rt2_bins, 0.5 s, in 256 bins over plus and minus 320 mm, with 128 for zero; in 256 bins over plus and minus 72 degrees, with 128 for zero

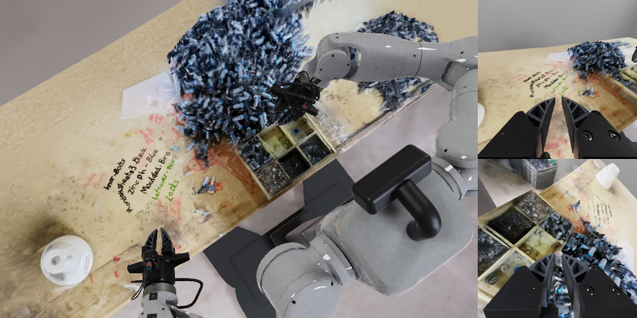R 348 -42 97, -6 62 -78, 77 52 36, 10. L 260 405 144, 76 -33 -56, -38 -93 4, 21. Camera 111 250 1176, 18 -12 -98, -57 -82 -1

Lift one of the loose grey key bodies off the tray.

0 120 70 138 113 153 79 255 128 128 128 128 128 128 186
